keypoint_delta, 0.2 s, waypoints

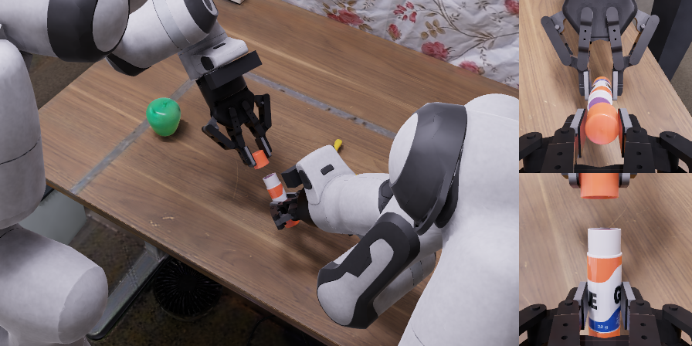R 41 967 744, -43 71 56, 79 1 61, 25. L -10 902 805, 44 70 -56, -79 0 -61, 25. Camera 1059, 0 77 64, 100 0 0

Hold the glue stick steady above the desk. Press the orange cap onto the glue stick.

R499500500521500516482500485 L510514490519500515481500485
